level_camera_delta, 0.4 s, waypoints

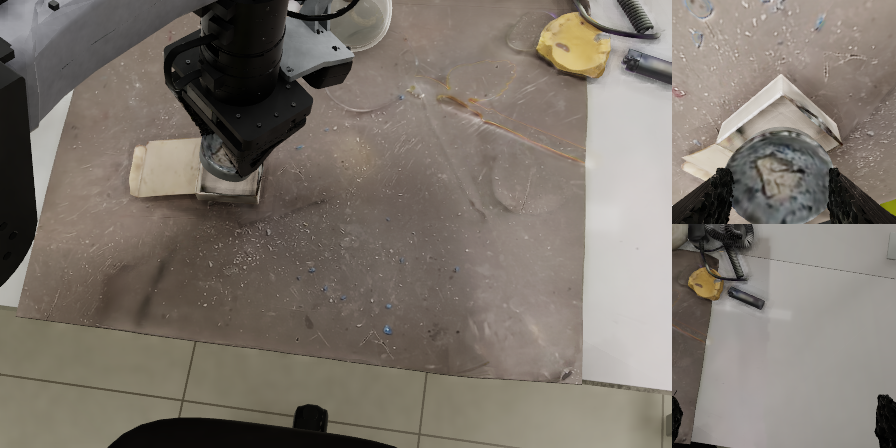R 354 408 282, -1 88 48, 100 1 1, 94. L -99 660 317, -18 97 -16, 65 0 -76, 47. Camera 715, -2 94 35, 100 2 0

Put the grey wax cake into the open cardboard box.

R500500500 L497506497499501501496
